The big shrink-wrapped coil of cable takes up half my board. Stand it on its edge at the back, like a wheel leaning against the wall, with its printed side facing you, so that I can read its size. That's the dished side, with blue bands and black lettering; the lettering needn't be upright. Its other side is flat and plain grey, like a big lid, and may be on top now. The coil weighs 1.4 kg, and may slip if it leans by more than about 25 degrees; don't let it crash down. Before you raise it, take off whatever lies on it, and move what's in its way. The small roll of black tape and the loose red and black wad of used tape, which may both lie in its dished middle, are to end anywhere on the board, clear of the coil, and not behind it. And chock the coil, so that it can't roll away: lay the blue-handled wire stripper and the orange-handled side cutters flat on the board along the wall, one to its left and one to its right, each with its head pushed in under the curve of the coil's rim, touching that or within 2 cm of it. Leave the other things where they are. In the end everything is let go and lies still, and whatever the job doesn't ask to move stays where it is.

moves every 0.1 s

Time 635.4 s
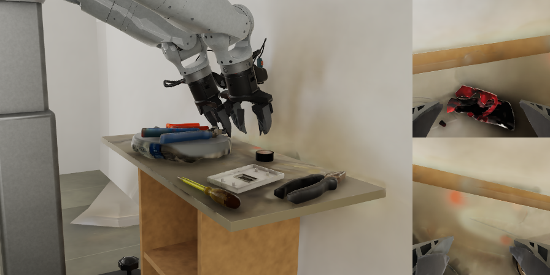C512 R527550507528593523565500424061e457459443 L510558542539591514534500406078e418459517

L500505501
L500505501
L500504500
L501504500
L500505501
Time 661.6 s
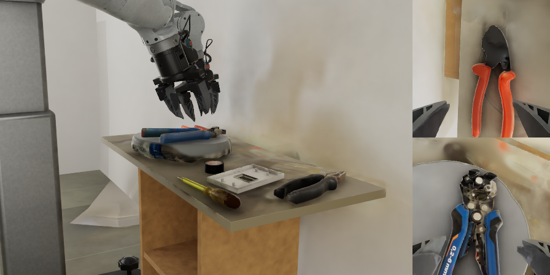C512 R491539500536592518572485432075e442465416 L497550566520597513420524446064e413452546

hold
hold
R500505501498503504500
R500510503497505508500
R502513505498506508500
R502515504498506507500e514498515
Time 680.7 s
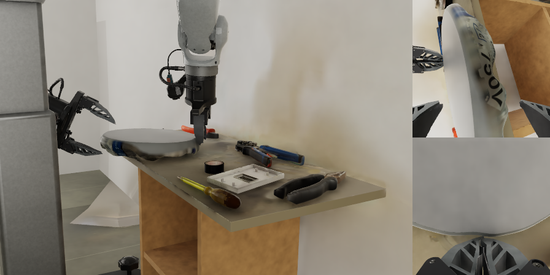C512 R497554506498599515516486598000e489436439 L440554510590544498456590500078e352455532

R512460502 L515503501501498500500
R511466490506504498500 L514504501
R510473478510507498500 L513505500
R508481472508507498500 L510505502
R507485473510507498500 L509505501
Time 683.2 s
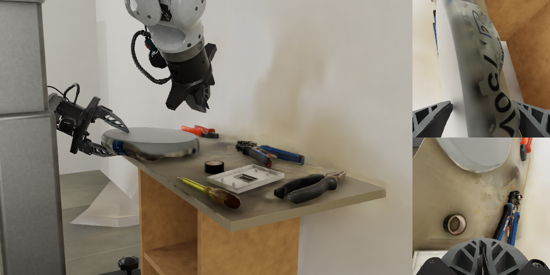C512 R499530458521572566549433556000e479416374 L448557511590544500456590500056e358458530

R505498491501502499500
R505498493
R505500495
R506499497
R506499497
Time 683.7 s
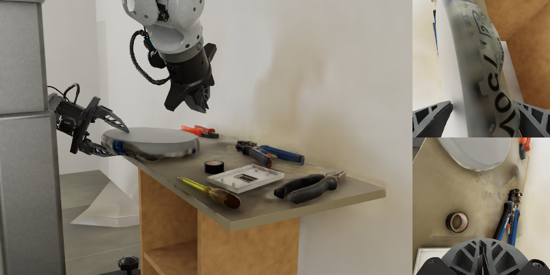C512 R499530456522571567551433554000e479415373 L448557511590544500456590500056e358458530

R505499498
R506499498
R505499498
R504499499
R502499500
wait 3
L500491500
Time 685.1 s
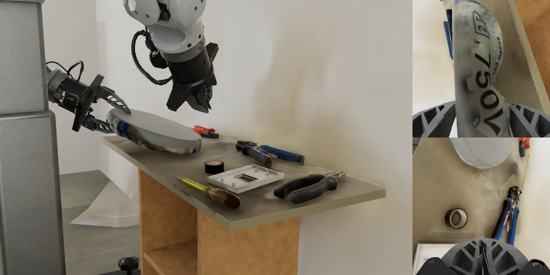C512 R500529455523571567550433555000e479415373 L451543513588548500452588500042e351451539

L526461511499498508460
L533465514499497513460
L538466516500496514461
L539467517500495514461
L539468516499493514490
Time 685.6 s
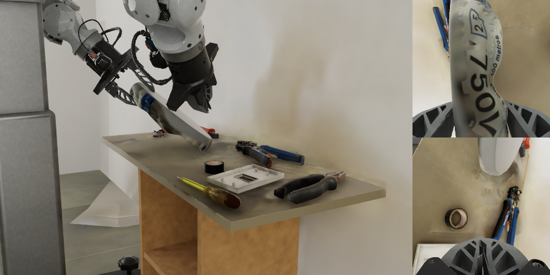C512 R500529455523571567550433555000e479415373 L464529518570572504429570494040e356449548

L540470516499491513490
L542471513499489512490
L543471512499488512490
L543471511498488511490
L543472510497488510463
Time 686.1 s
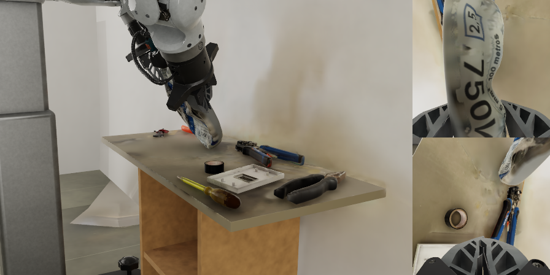C512 R500529455523571567550433555000e479415373 L480519523544589512414545475038e379456548

L542473510498488507464
L538475509499490504464e546503491
L532479508499493502490e535501491
L528482508498494501490
L525485508499495501490
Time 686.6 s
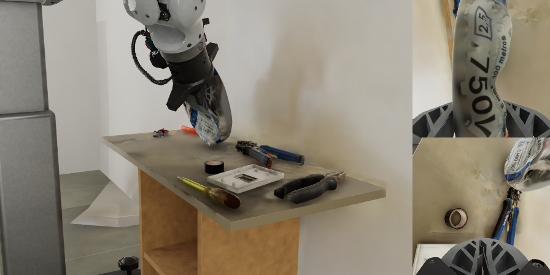C512 R500529455523571567550433555000e479415373 L492514526529595513414532461037e399457545

L523486507500496500490
L520487505500496499490
L516489504500497498490
L514490504
L513490504500498498490
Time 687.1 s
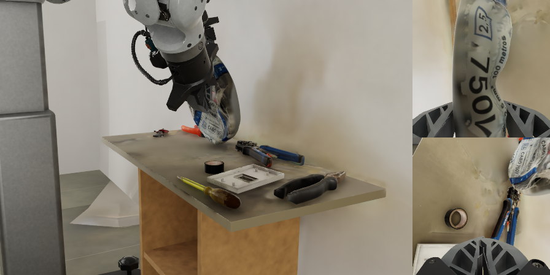C512 R500529455523571567550433555000e479415373 L496513528525596514415529456037e405456544

L514489503500498499490
L515489503500498499490
L515489504
L513489503500499498490
L511490502
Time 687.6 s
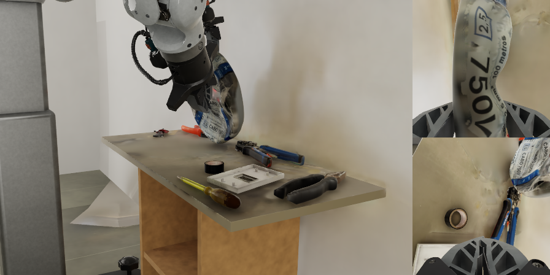C512 R500529455523571567550433555000e479415373 L499512529522597514415526454037e409455544

L510490501500499497490
L508491502500500497490
L508491502500500497490
L508491502501500497490
L508491502501500497490
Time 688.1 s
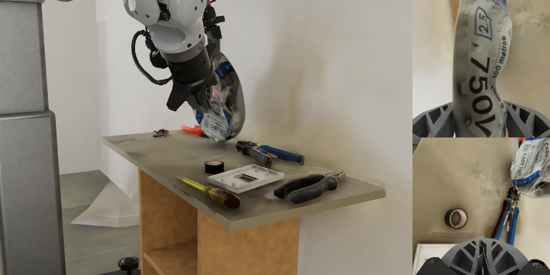C512 R500529455523571567550433555000e479415373 L499511529523596513415527454037e410455544

L507493501501500497490
L504496500
L502498500
L501498500
hold
hold
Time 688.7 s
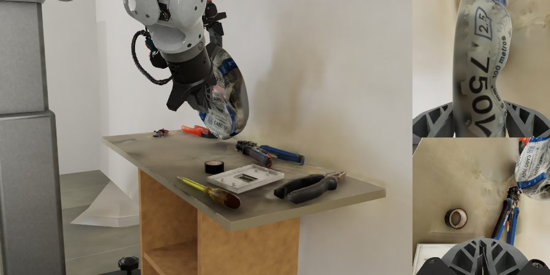C512 R500529455523571567550433555000e479415373 L501510529525596514416529454037e410455544

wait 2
L501501502
L501502504
L501502504
L500502504
L500503505
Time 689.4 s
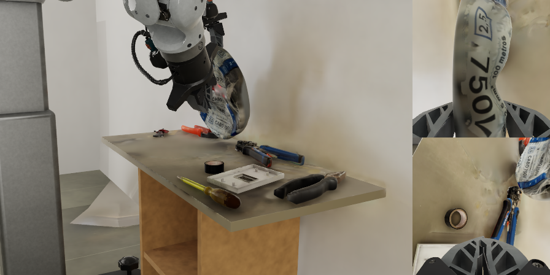C512 R500529455523571567550433555000e479415373 L501510530525596514416529454037e410455544

L501504507
L500504507
L499504506
L500504506
L500505507
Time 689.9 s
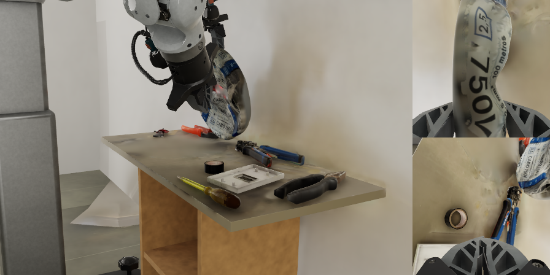C512 R500529455523571567550433555000e479415373 L502511532526596514416529454037e410455544

L499506506
L499506504
L498508503
L497509501
L497508500e499499503
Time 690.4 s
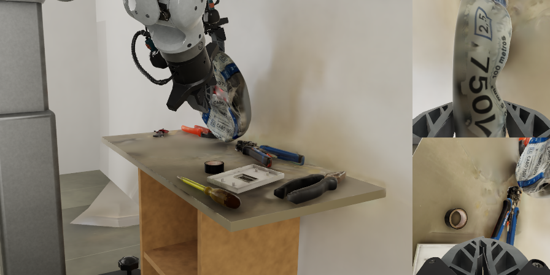C512 R500529455523571567550433555000e479415373 L502513534526596514416529454037e409455544

L498508499e500499503
L498507501
L499507502
L498507501
L497509500
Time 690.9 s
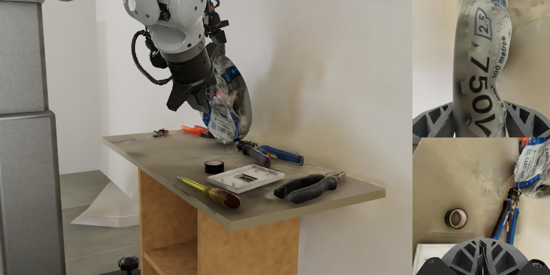C512 R500529455523571567550433555000e479415373 L503514534526595514417530454037e410455544

L500500500500500500490
L500500500
hold
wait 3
L500502500
L500502500
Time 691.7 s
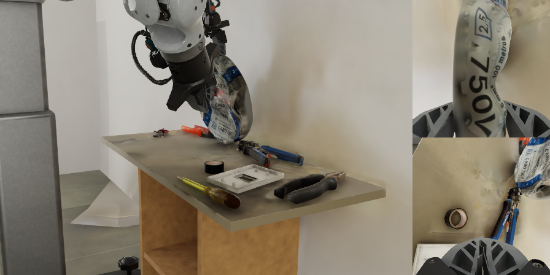C512 R500529455523571567550433555000e479415373 L503514534526595514417530454037e410455544

L499502500500500500514
L499502500500500500510
L498502500500500500507
L495506499
L495506499
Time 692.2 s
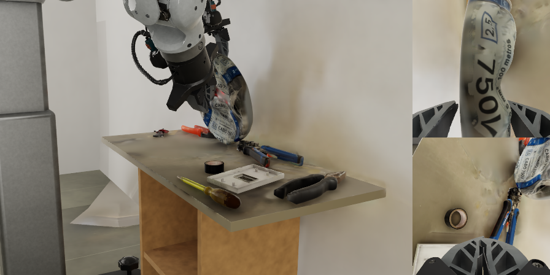C512 R500529455523571567550433555000e479415373 L504513534528595514417531454046e410455544

L496504500
L497503500
L498502500
L503500502
L509499505
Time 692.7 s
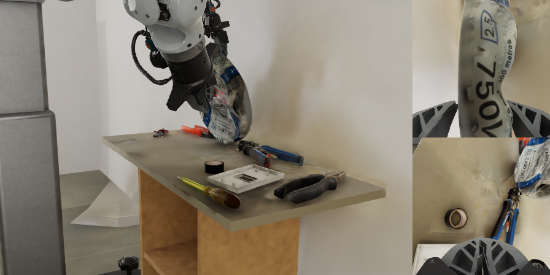C512 R500529455523571567550433555000e479415373 L504515534526595514416530454046e410454544

L516495508
L519493510501500498500
L520493510502500497500
L519495508
L517496508501499497500
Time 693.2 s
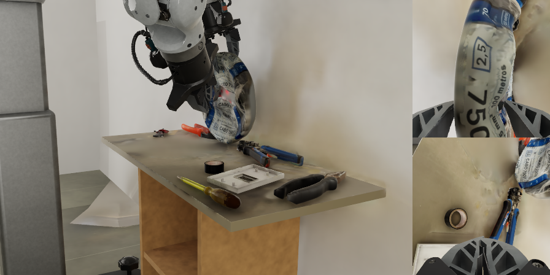C512 R500529455523571567550433555000e479415373 L513513539529594516417534455046e416453543

L516497509502499495500
L514499506502500495500
L513500505502500495500
L512500505502500496505
L511501505502500496505
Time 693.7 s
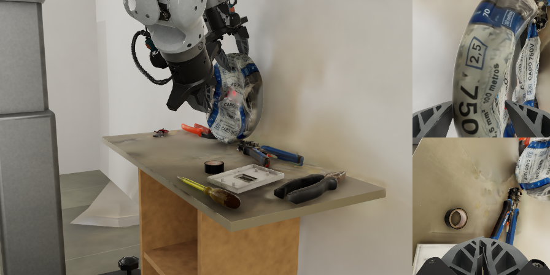C512 R500529455523571567550433554000e479415373 L520512543538590521421543457049e417453542

L509499504502500496506
L507497502501500496500
L502493499500500498507
L498489497500500500506
L493481496
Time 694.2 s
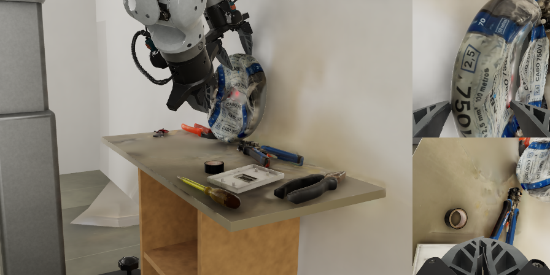C512 R500529455523571567550433554000e479415373 L521509544540589522422546458059e416453542

L489473494
L480476495
L472483498
L472492498
L471496498e473506505
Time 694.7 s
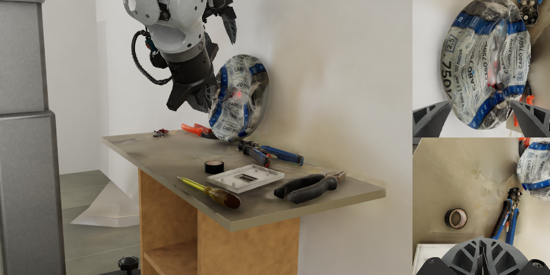C512 R500529455523571567550433554000e479415373 L509501543541588523422547458059e407453549

L467498500e468507505
L464500501
L464499502
L467499501
L472499501
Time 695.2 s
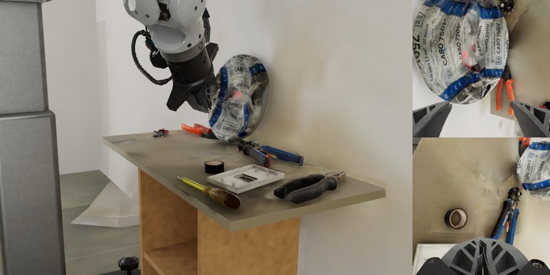C512 R500529455523571567550433554000e479415373 L493500543541588523422547458059e392454552

L478499501
L487499500e485503496
L490499500e488504494
L489499499
L489499500
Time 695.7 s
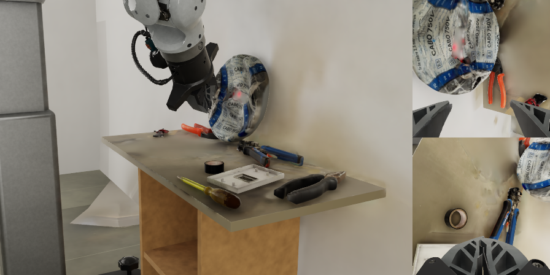C512 R500529455523571567550433554000e479415373 L485500544541588523422547458059e384455552

L491499501
L493499501
L494499501
L494499500e492503494
L494500500e491504493
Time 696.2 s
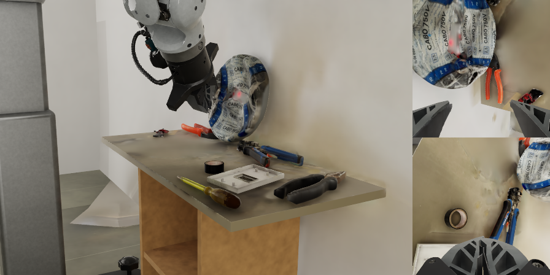C512 R500529455523571567550433554000e479415373 L481500544541588523422547458059e380454552

L494500499
L497499500
hold
hold
hold
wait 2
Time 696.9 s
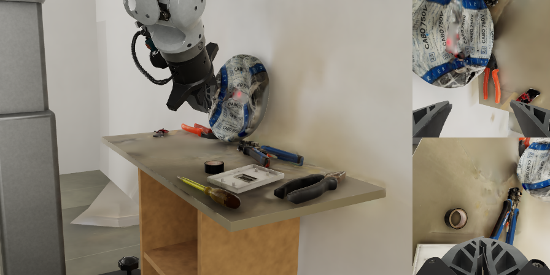C512 R500529455523571567550433554000e479415373 L480500544541588523422547458059e379455551

R500500500500500500540 L500500500500500500520
R500500500500500500540 L500500500500500500520
R500500500500500500540 L500500500500500500511
R500500500500500500540
R500500500500500500535
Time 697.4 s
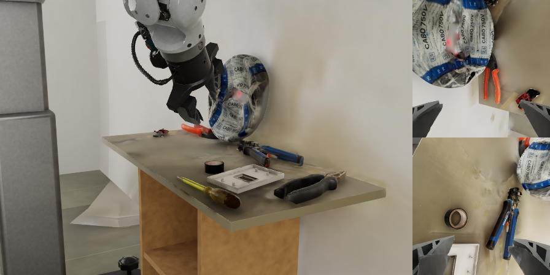C512 R500529455523571567550433554066e479415373 L480500544541588523422547458078e379455551

R500500500500500500520
R500500500500500500506
hold
hold
hold
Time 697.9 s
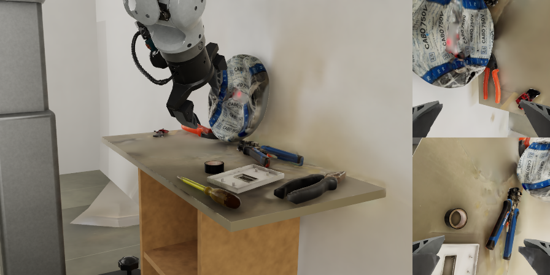C512 R500529455523571567550433554078e479415373 L480500544541588523422547458078e379455551

hold
hold
hold
hold
hold
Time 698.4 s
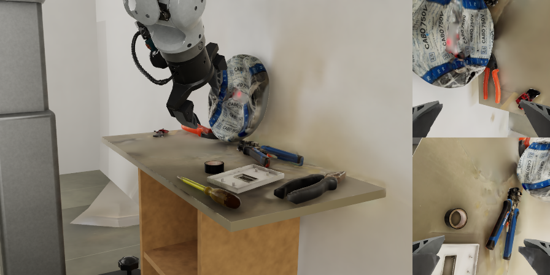C512 R500529455523571567550433554078e479415373 L480500544541588523422547458078e379455551

hold
hold
hold
hold
hold
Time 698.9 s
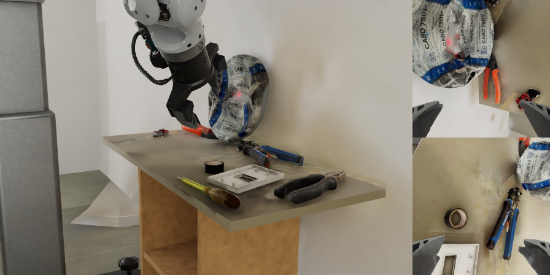C512 R500529455523571567550433554078e479415373 L480500544541588523422547458078e379455551

done
